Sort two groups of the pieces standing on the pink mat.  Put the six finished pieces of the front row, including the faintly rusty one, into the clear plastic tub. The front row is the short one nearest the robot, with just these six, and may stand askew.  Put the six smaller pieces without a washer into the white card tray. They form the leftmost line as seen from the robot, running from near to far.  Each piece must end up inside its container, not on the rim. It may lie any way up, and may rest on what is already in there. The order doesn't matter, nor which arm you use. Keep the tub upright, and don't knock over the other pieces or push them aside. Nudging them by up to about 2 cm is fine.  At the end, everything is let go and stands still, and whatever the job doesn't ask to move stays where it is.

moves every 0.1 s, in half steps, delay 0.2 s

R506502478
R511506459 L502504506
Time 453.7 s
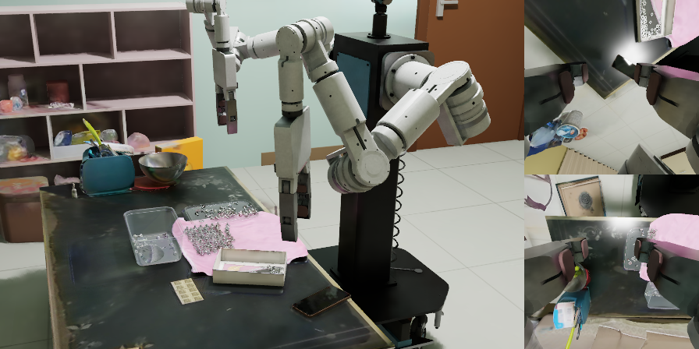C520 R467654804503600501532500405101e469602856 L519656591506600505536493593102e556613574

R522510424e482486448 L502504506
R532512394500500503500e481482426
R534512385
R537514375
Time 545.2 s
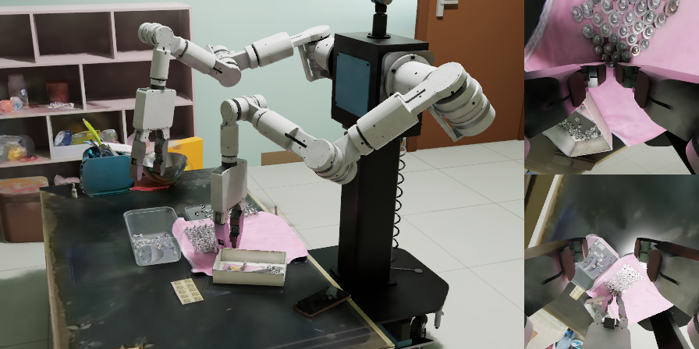C520 R405672728485598489552517584101e469602796 L473720686498600499548502588021e538628637

hold
hold
hold
hold
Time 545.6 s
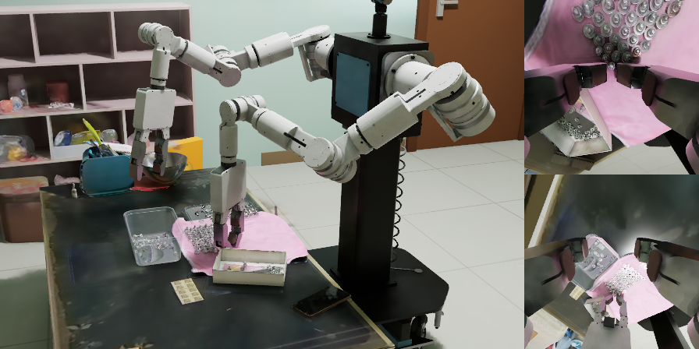C520 R405672728485598489552517584101e469602796 L473721685499600498547502588013e538627638

hold
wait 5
L503496498
L508492497
L508470497
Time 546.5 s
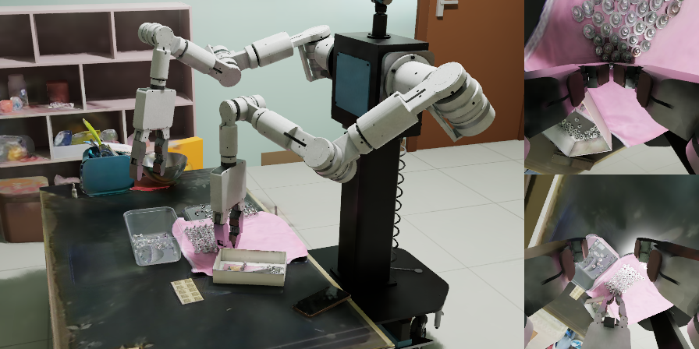C520 R405672728485598489552517584101e469602796 L473720686498600499548502588015e538627638

L509452495
L505436484
L505426471
L503446472
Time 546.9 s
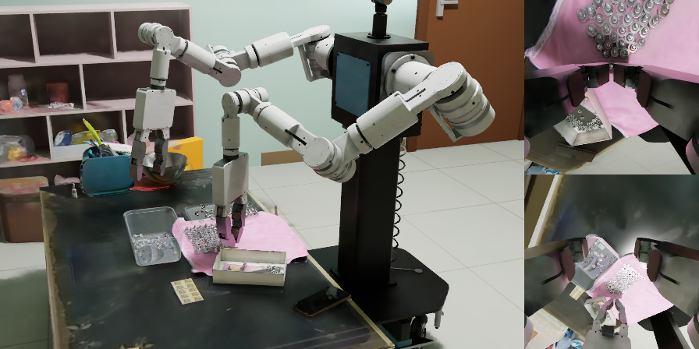C520 R405672728485598489552517584101e469602796 L475711684499600499548502588015e537626636

L502472480
L501488489
Le499496488
Le500498490
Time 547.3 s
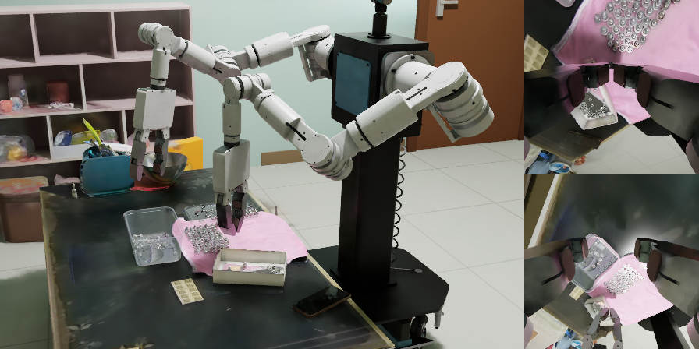C520 R405672728485598489552517584101e469602796 L476703679498600498548502588015e536623632

hold
hold
hold
L512500480500494500500
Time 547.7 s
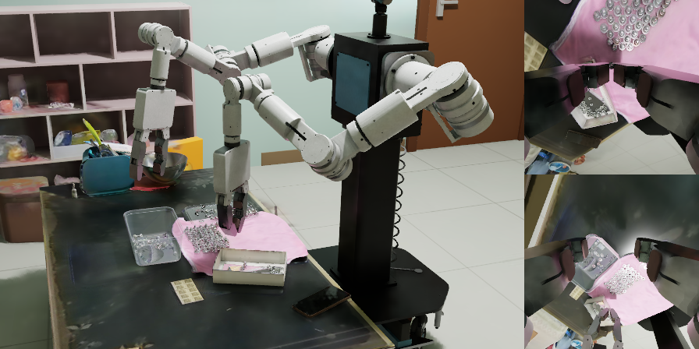C520 R405672728485598489552517584101e469602796 L476703679499600499548502588015e537624630

L525502458500488500500
L544504423500480500500
L558504396500474500500
L557524397502476499500
L551542407502478499500
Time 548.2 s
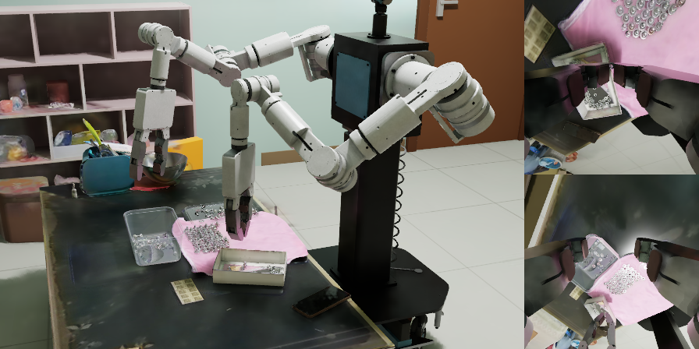C520 R405672728485598489552517584101e469602796 L485702664498600498534502594015e541632620

L536560442499484498500
L517568476499494498500
L509552493
L505534496
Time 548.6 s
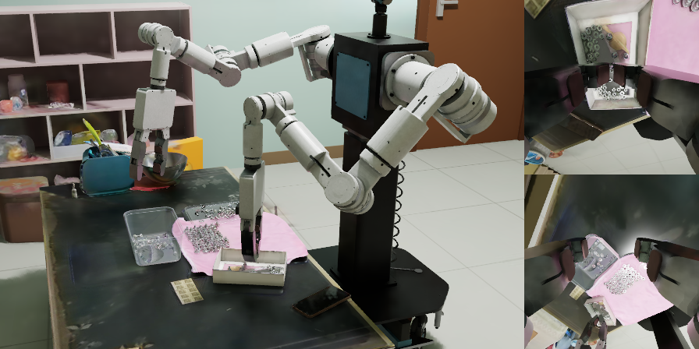C520 R405672728485598489552517584101e469602796 L492713651499600499523502597015e550641610

L500516500
L500504500e505510506
Le505508506
hold
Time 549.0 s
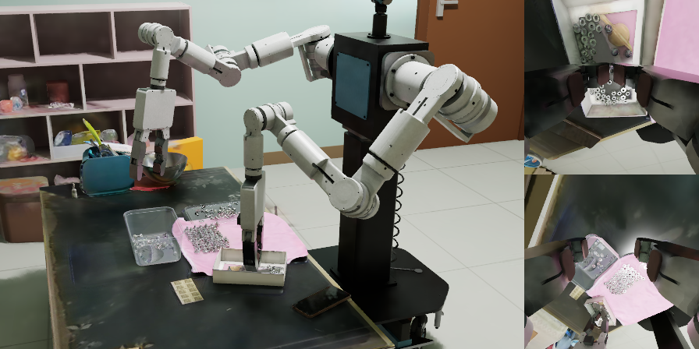C520 R405672728485598489552517584101e469602796 L492718650499600498523502597015e552644609

hold
hold
L500500500500500500519
L502498499500500500519
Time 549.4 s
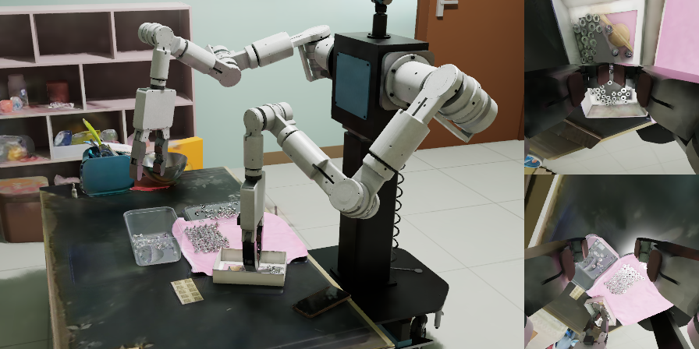C520 R405672728485598489552517584101e469602796 L492718650499600498523502597015e552645610

L500496500500500500505
L500496500
L498476504e495498514
L495456506501504502500e485488517
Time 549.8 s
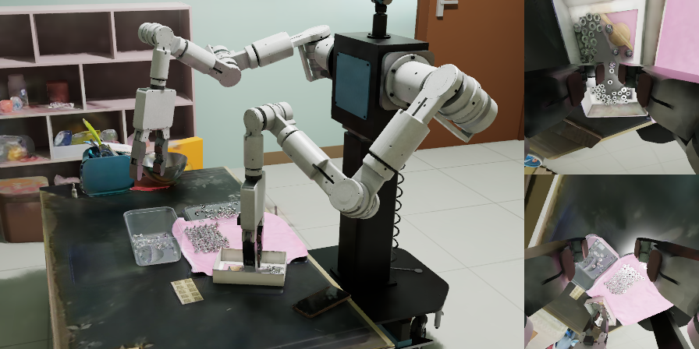C520 R405672728485598489552517584101e469602796 L492718650499600498523502597035e551644611

L475446537500518503507
L459440558498532504509
L447442575499540506500
L440448580498542504500
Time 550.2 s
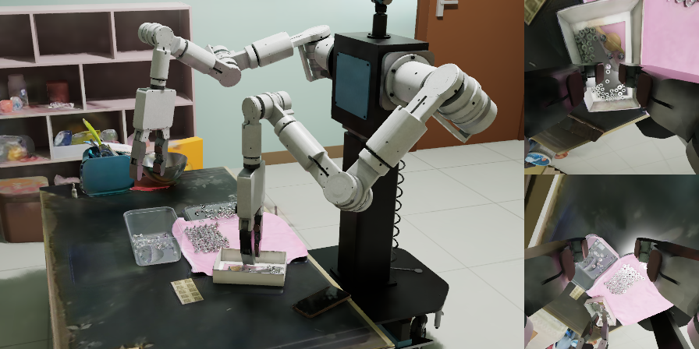C520 R405672728485598489552517584101e469602796 L488707657498600498536503593038e546638616

L442448581498544504500
L443450580496542505500
L455480563498532504500
L466508547500524503500
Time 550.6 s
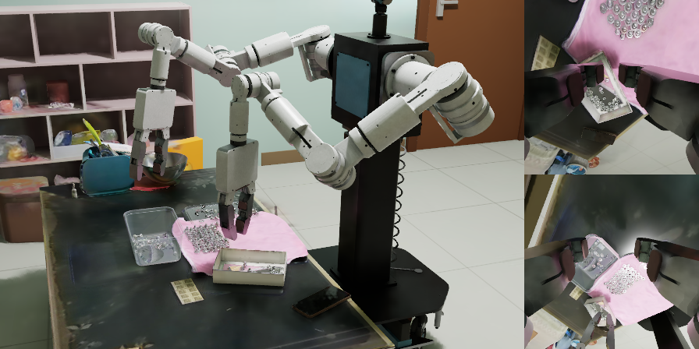C520 R405672728485598489552517584101e469602796 L476697674495600498565505576039e537625626

L482536522498512501500
L493550511
L498544504
L501530502
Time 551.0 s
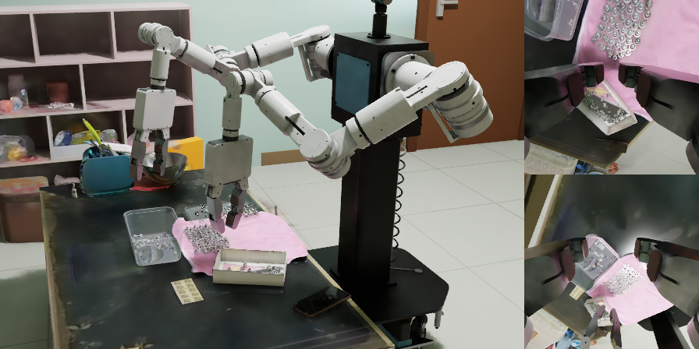C520 R405672728485598489552517584101e469602796 L470702681492600498573507568039e535620632

L503514500
L502504499
hold
hold
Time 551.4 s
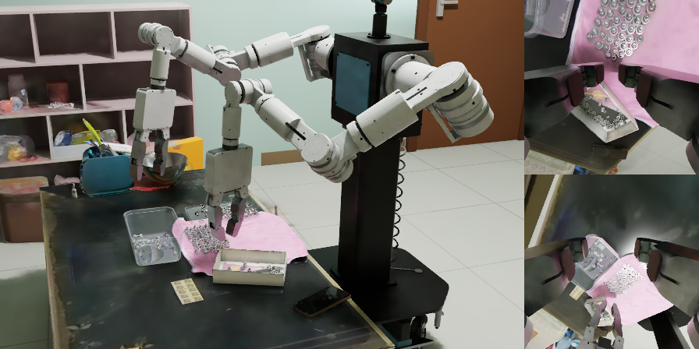C520 R405672728485598489552517584101e469602796 L470706681493600498573507568039e536623632

hold
L502510503500496500493
L505522504502492499493
L504536505
L500548503
L501544502
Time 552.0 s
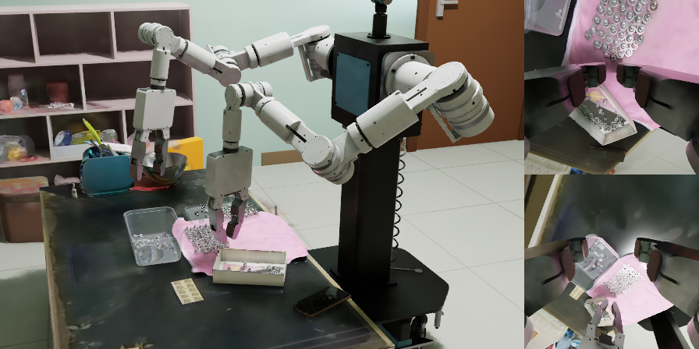C520 R405672728485598489552517584101e469602796 L471710682493600498571506571028e537625632

L501536502
L500524500499500498505e509518515
L502514499e508516517
L497508510
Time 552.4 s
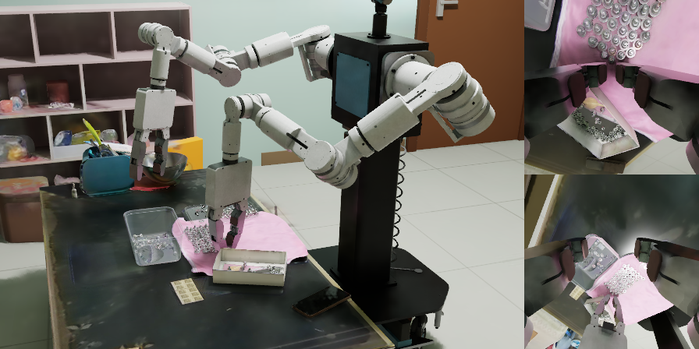C520 R405672728485598489552517584101e469602796 L470718681493600497570507571031e538628633

L492504509
L492500509
L493498508
L496498505
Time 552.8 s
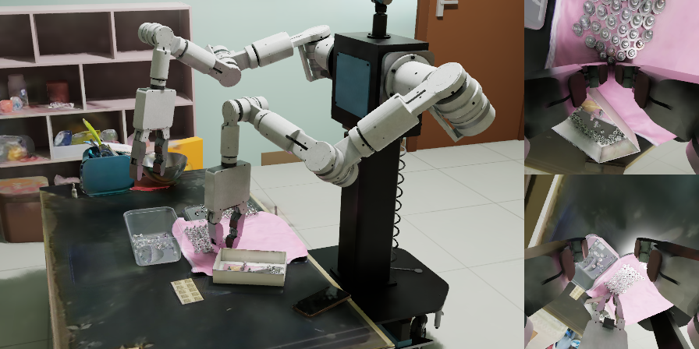C520 R405672728485598489552517584101e469602796 L470720683494600497571506570030e539629636

hold
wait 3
L497500500
L494500502
L495500504
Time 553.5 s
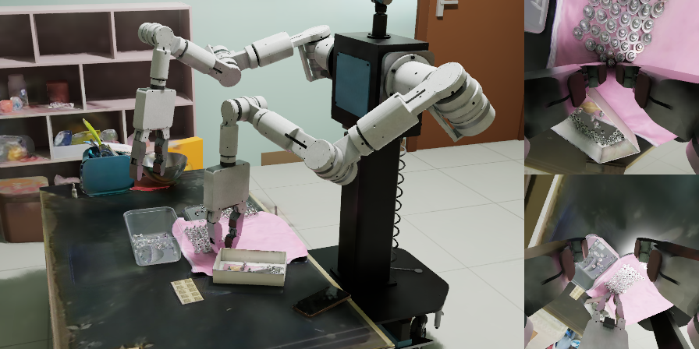C520 R405672728485598489552517584101e469602796 L469720683494600498571506570029e538628637

L497500502
L498502501500500500493
L498504501500500500493
L500502500500500500495
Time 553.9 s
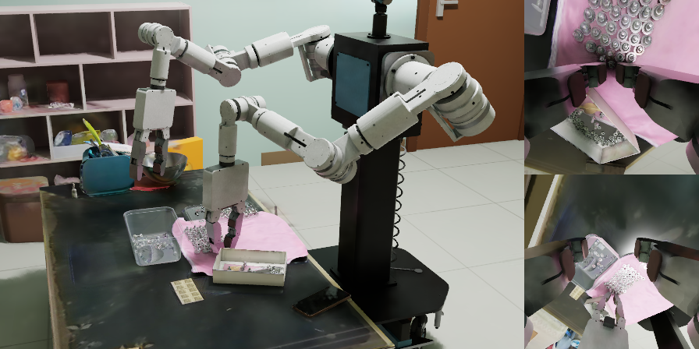C520 R405672728485598489552517584101e469602796 L469720684494600498571506571021e538627637

hold
hold
hold
hold
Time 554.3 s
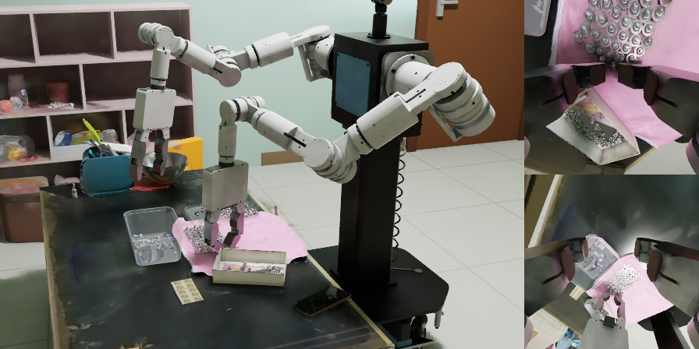C520 R405672728485598489552517584101e469602796 L468720684494600498571506571013e538627637

hold
hold
L503496498
L505494494
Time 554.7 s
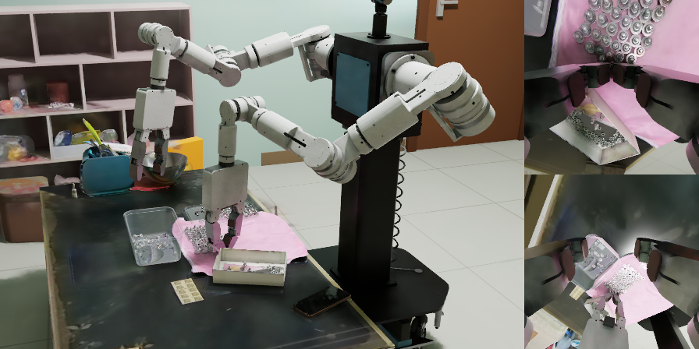C520 R405672728485598489552517584101e469602796 L468720684494600498571506571014e538627637

L502472496
L500450500
L506434485
L513424472
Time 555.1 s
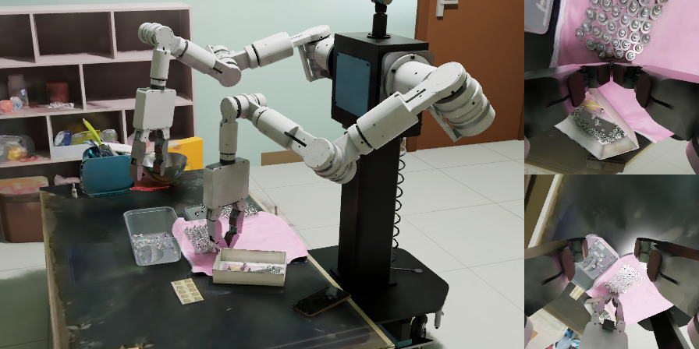C520 R405672728485598489552517584101e469602796 L469715683494600497571506571014e537626636

L512448473
L510474480
L506488488
L500498497
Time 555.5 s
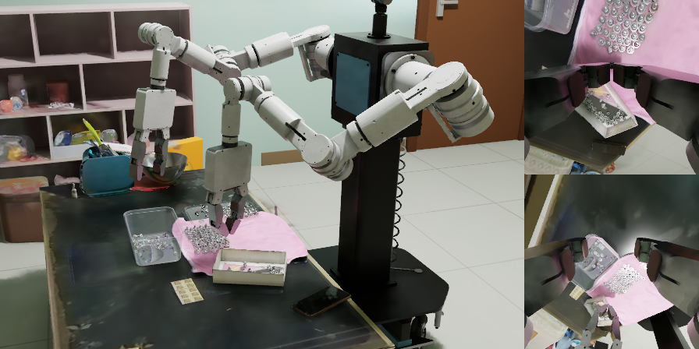C520 R405672728485598489552517584101e469602796 L471702678493600497571506571014e536624633

hold
hold
L506502482
L513504462
L522506427502500496500
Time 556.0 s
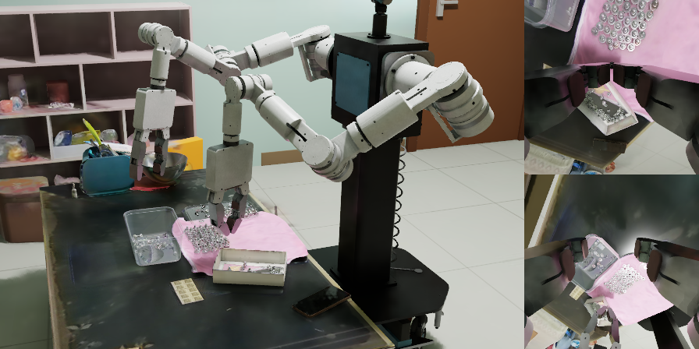C520 R405672728485598489552517584101e469602796 L472702676493600498571507570014e537625629

L529508401502500493500
L527522405501498494500
L526536419499498496500
L516546452
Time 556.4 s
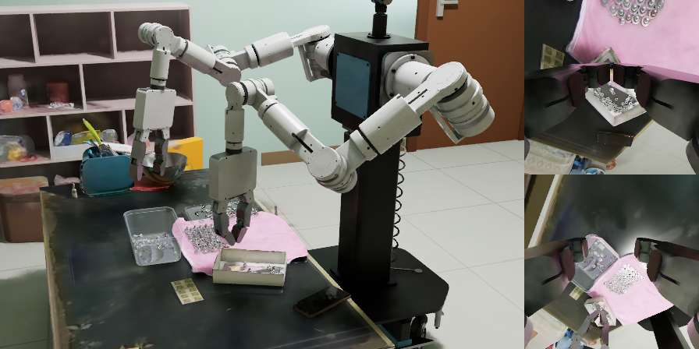C520 R405672728485598489552517584101e469602796 L478705659497600499570503571014e540630619

L505550481
L504538495
L503526498
L502514499
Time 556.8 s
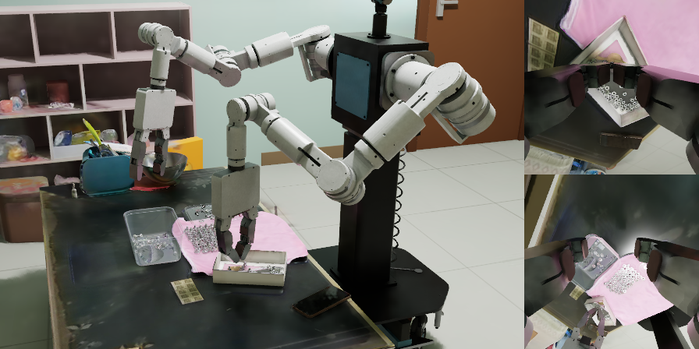C520 R405672728485598489552517584101e469602796 L480714653498600499570502571014e544634613

L502504499
hold
hold
L502500499502500499520
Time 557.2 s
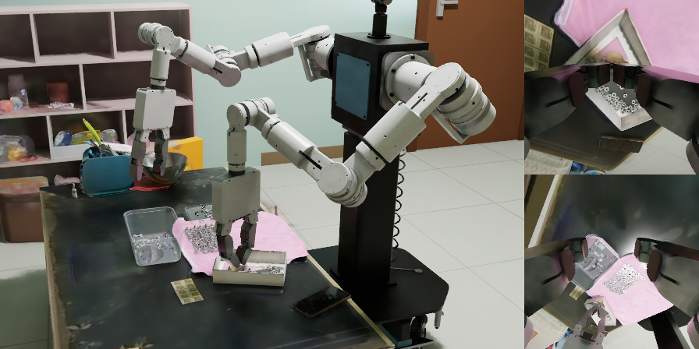C520 R405672728485598489552517584101e469602796 L480715653498600499570502571014e545635612

L500498500502500499520
L500496500
L500496500
L497476502500502500500
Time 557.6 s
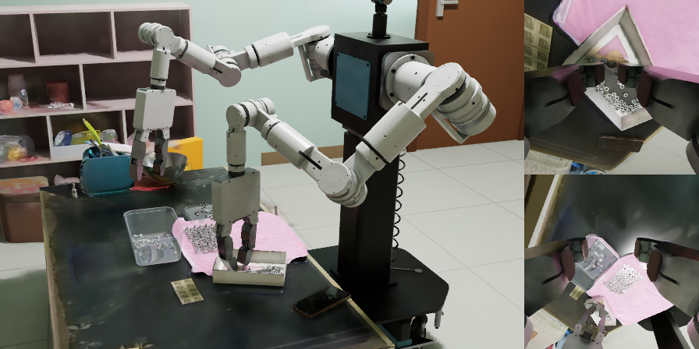C520 R405672728485598489552517584101e469602796 L480716652499600499570502571036e545635612

L495456506500504500500
L479448534500518503506
L463444560501532504509
L452448575501540504500
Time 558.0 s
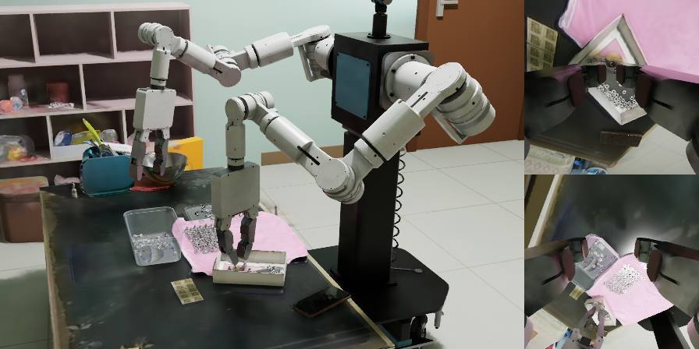C520 R405672728485598489552517584101e469602796 L479708655499600499575502566038e541630615

L446454583499542506500
L456470570499534506500
L467484556500526503500
L481516535501514502500
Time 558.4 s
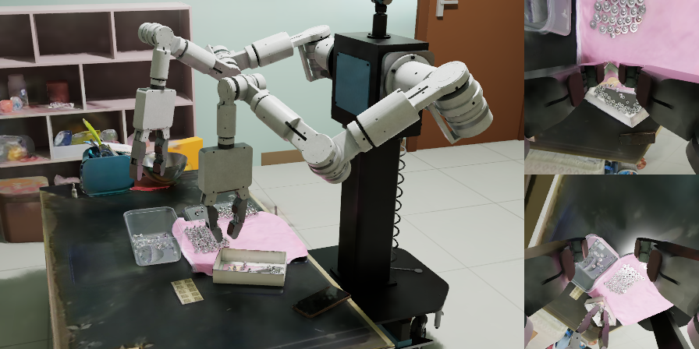C520 R405672728485598489552517584101e469602796 L468699672494600500591505541038e535620624

L490542520
L496540508
L499528506
L500514503
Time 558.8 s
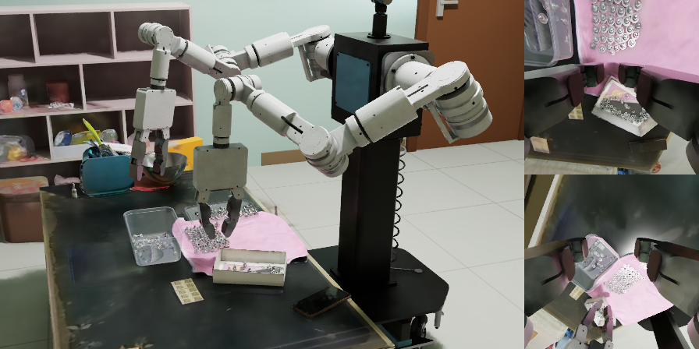C520 R405672728485598489552517584101e469602796 L465704677494600501593505536038e534617629

hold
hold
hold
L498510504500490500493
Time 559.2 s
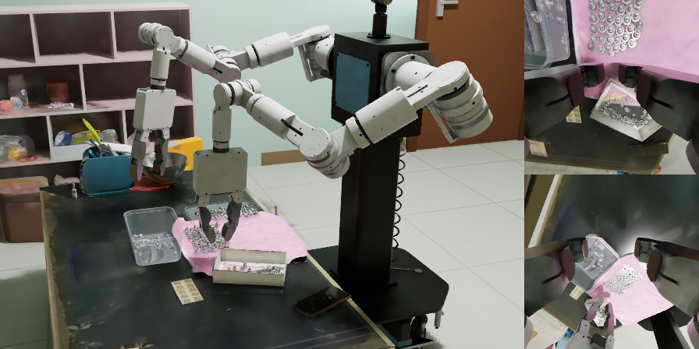C520 R405672728485598489552517584101e469602796 L465706677494600501593505536038e534619630

L498520507500478500493
L499536508502486499500
L497548510
L499544508
L499536508499500498505
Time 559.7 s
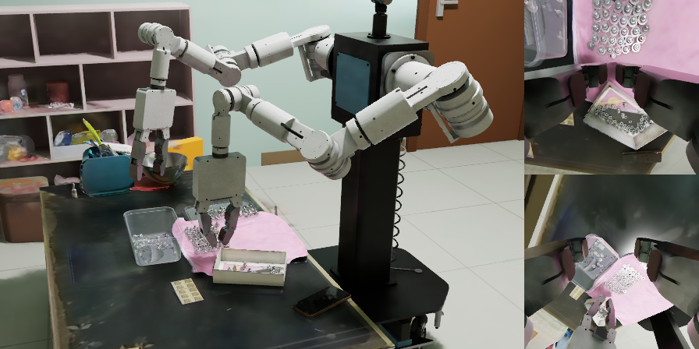C520 R405672728485598489552517584101e469602796 L464713679494600501589505545024e535621632

L499524506500500500505
L500514503
L496508505e502506516
L496502511e500500523
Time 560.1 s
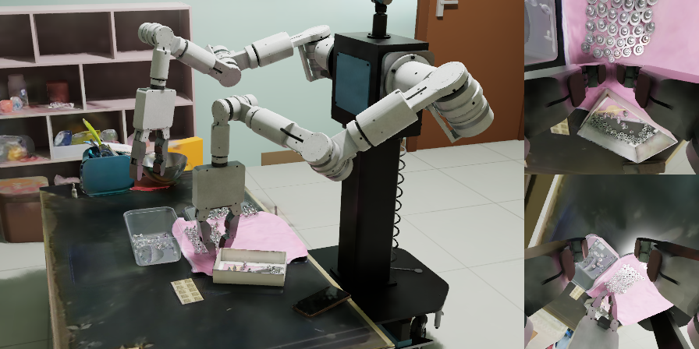C520 R405672728485598489552517584101e469602796 L464719680494600501590505544030e536623634

L498500514
L498500507500500500505
L500500503500500500505
hold
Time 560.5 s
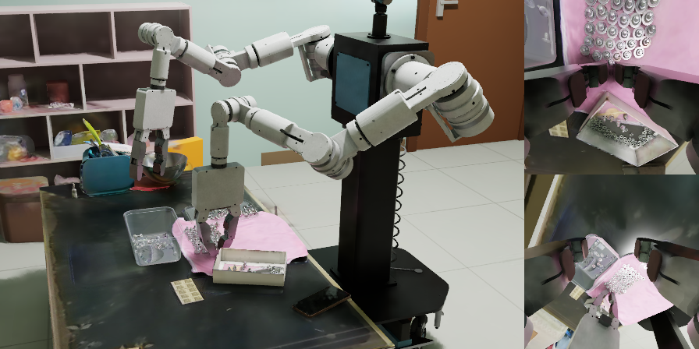C520 R405672728485598489552517584101e469602796 L463720682494600501589505545032e536623636

hold
hold
hold
L500500500500500500505
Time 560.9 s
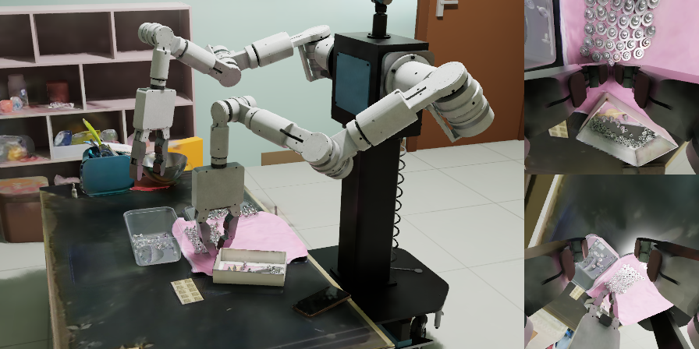C520 R405672728485598489552517584101e469602796 L463720682494600501589505545024e536623636

hold
hold
hold
hold
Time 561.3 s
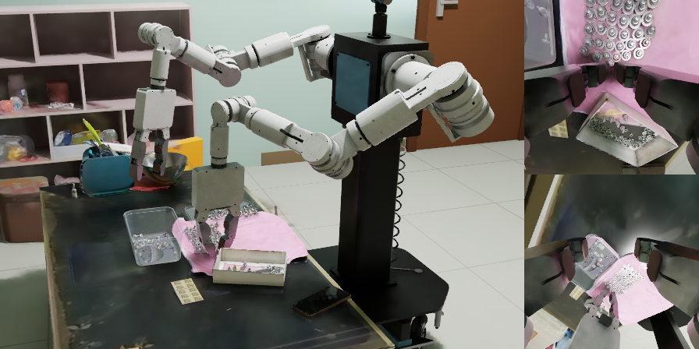C520 R405672728485598489552517584101e469602796 L463720682495600501589505544028e536623636

hold
L498500501500500500505
hold
hold
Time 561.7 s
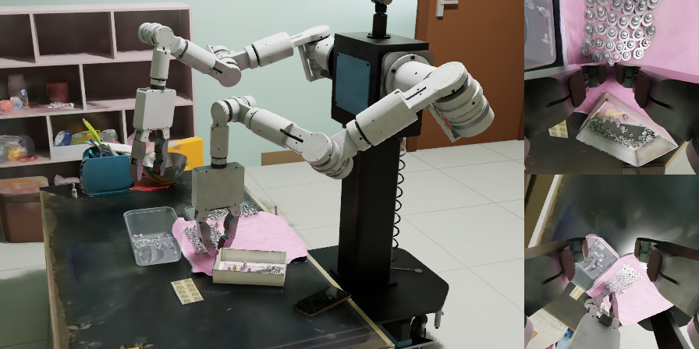C520 R405672728485598489552517584101e469602796 L463720682495600501589504545032e536623636

hold
hold
L502500499500500500505
L500500500500500500505
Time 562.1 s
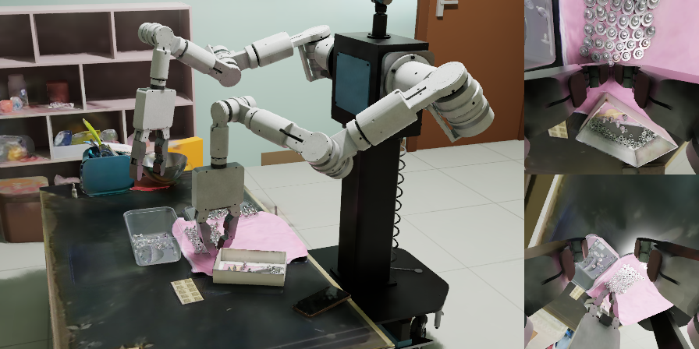C520 R405672728485598489552517584101e469602796 L463720682495600501589504545026e536623636

hold
hold
L498500504
L496500508
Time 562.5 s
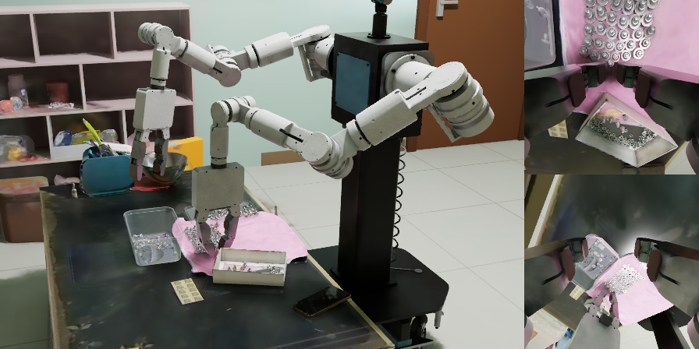C520 R405672728485598489552517584101e469602796 L463720682495600501589504545028e536623637

L499502506500500500495
L501502502500500500490
L500502500500500500494
hold
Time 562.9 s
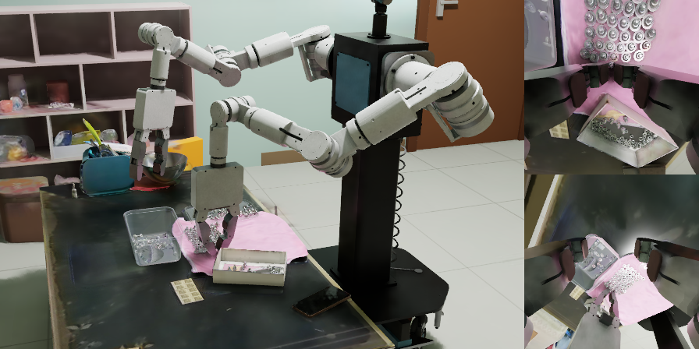C520 R405672728485598489552517584101e469602796 L463720682494600501590505544019e536622637

hold
hold
hold
hold
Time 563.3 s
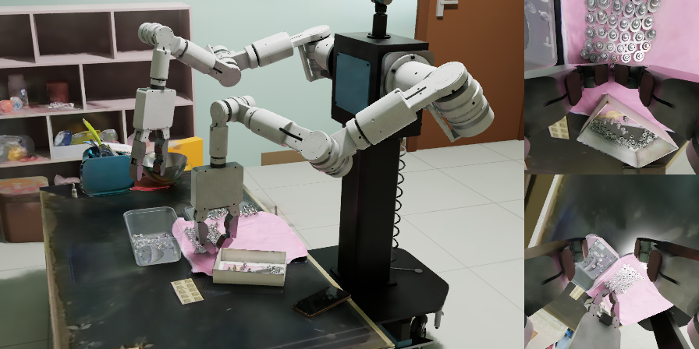C520 R405672728485598489552517584101e469602796 L462720683494600501590505544014e536622637

hold
L502496496
L505492491
L504470489
L504452492
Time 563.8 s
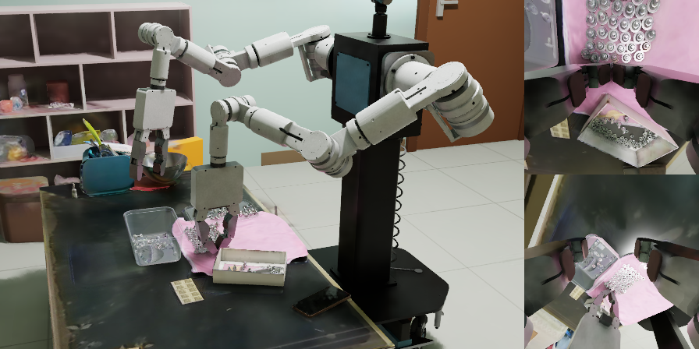C520 R405672728485598489552517584101e469602796 L462719682494600501590505544015e536622636

L510436487
L516424482
L515448483
L512474486
